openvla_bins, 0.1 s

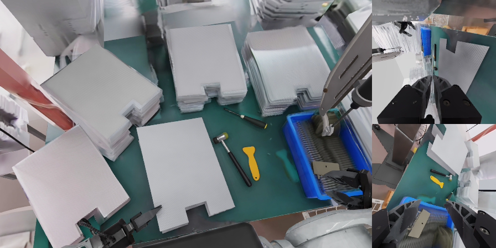R 401 168 614, -55 -6 83, -38 -87 -32, 57. L -83 247 643, 79 -42 45, -23 47 85, 2. Camera 790, 0 -41 -91

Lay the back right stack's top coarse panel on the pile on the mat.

128 128 128 128 128 128 188 128 129 129 128 127 128 0
